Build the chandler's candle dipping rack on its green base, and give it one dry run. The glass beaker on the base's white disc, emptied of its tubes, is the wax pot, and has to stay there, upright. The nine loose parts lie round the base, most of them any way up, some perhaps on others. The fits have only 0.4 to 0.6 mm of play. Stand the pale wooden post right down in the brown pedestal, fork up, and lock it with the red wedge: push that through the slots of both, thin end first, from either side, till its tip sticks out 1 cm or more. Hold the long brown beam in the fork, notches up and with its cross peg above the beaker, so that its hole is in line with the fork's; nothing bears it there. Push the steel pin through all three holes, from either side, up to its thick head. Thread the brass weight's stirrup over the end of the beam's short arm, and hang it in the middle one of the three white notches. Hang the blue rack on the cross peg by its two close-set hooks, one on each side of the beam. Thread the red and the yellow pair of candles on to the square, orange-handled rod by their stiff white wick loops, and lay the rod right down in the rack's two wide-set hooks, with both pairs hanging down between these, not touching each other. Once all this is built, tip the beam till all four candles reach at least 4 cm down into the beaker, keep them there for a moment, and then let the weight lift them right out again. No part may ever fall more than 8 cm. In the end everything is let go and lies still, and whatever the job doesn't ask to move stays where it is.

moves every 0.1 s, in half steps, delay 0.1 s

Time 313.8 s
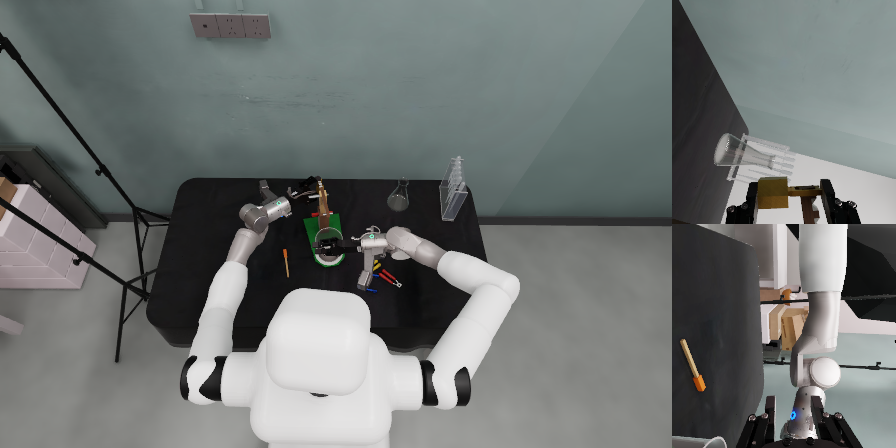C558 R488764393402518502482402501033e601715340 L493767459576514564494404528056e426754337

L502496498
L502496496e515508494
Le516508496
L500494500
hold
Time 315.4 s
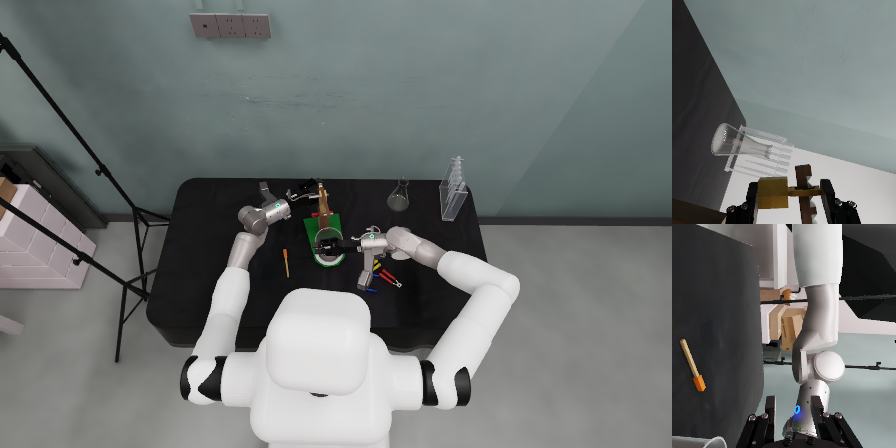C558 R488764393402518502482402501033e601715340 L493764454577513563493404528056e428758334

L503496488
L499502494506500501500
L498504500514500502500
L498510500515500504500
L498514500513500505500
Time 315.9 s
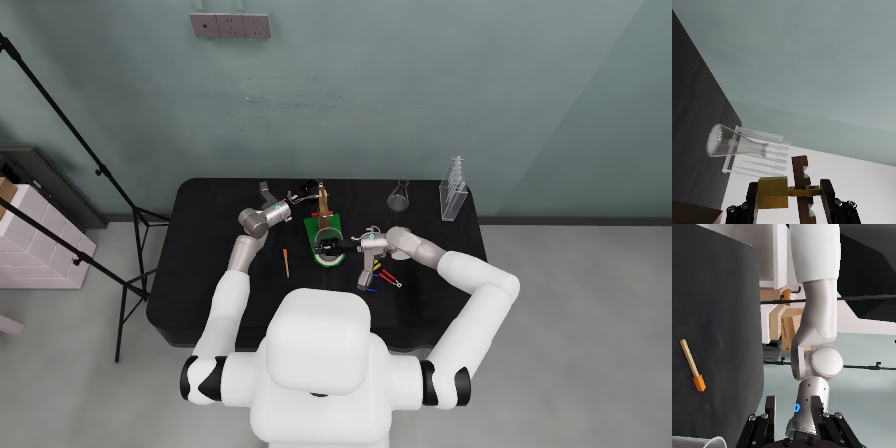C558 R488764393402518502482402501033e601715340 L494763453577509564494402521056e428760332

L498512500515500504500
L498512500515500504500
L500512498506500503500
L500510498
L498506500
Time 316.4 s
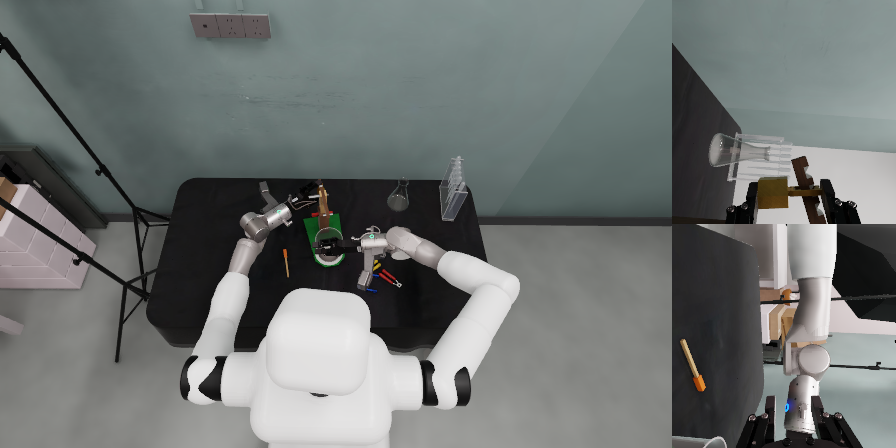C558 R488764393402518502482402501033e601715340 L494764453576504565496401511056e427760331

L498504500
L498504500
L498504500
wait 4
L500500500500500500514
L500500500500500500511
L500500500500500500507
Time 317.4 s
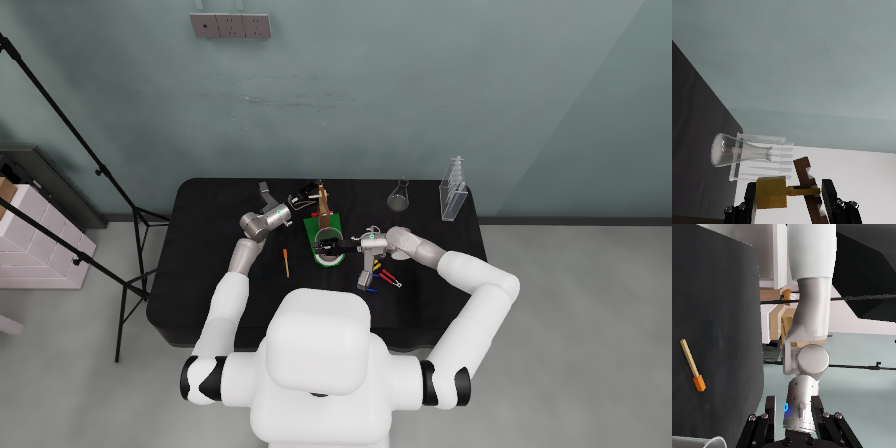C558 R488764393402518502482402501033e601715340 L494765453576505565497401511059e427760331

hold
hold
hold
L485502496
L475502491
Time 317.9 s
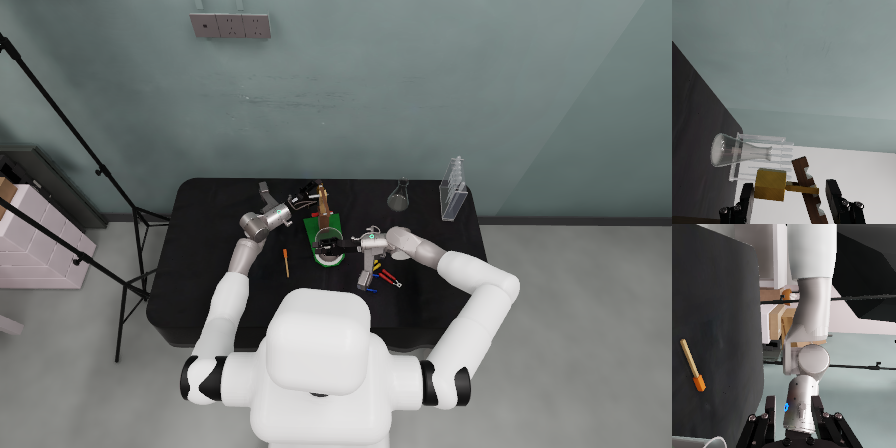C558 R488764393402518502482402501033e601715340 L493765453576505564497401511066e426760331

L477500493
L481498494
L483498494
L481500496
L483500496
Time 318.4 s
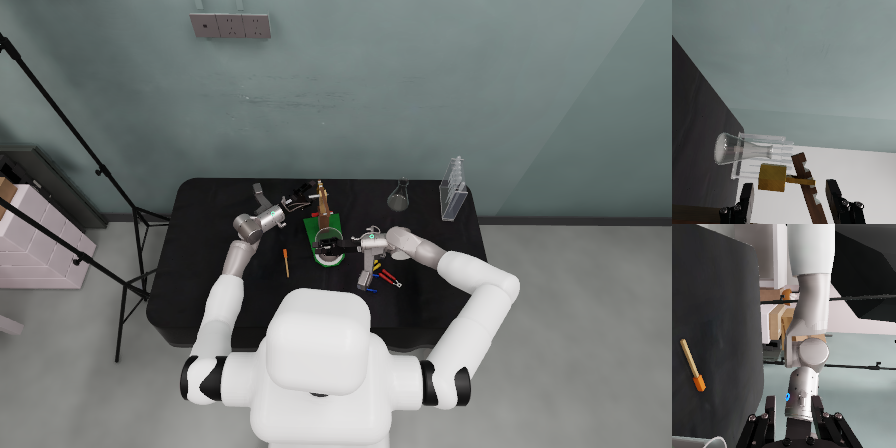C558 R488764393402518502482402501033e601715340 L488765451576505564497401511066e424760329

L483500496
L485500494
L485500496
L492498497
L496498498
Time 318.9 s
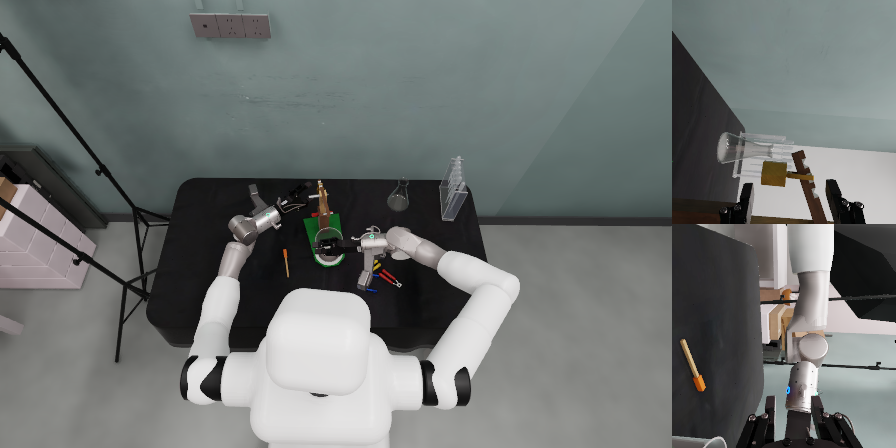C558 R488764393402518502482402501033e601715340 L485765450576505564497401511066e422761328

hold
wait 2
R517482492
R532462484
R552440478
R563426470
